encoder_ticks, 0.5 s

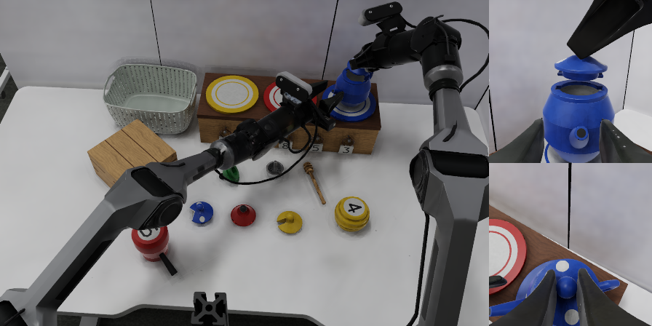R joints 0 131 -132 27 57 -41, 600 -237 229, 60 38 -70, 53 -85 0, 14. L joints -35 157 -133 19 -21 -18, 556 -176 168, 70 -71 0, -71 -70 1, 38. Camera -205 -59 891, 61 5 -79, 9 -100 0
2044,3539,551,2350,2696,1586,14,1645,3832,533,2268,1812,1848,38

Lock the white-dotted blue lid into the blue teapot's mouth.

2051,3537,553,2343,2704,1588,0,1639,3866,459,2325,1851,1796,36
